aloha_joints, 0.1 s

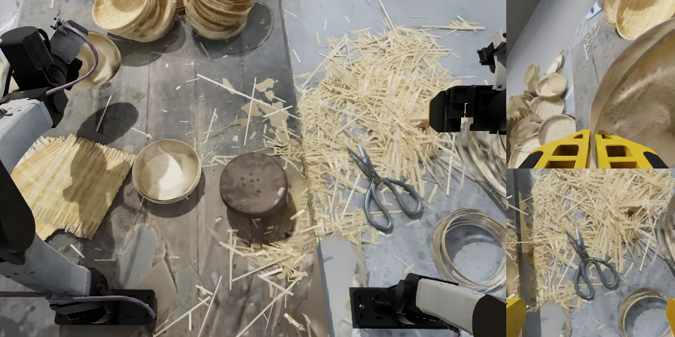R joints -12 77 99 -83 -6 -10, 279 -350 321, 49 1 -87, 1 -100 -1, 94. L joints 11 102 69 9 -9 47, 518 434 213, 86 33 -39, -6 -69 -72, 1. Camera -23 -14 801, 40 2 -92, 0 -100 -2
[0.184, 1.777, 1.205, 0.166, -0.161, 0.823, 0.01, -0.205, 1.343, 1.720, -1.453, -0.106, -0.180, 1.00]

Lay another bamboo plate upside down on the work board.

[0.166, 1.891, 1.136, 0.422, -0.215, 1.038, 0.00, -0.205, 1.343, 1.720, -1.453, -0.106, -0.180, 1.00]
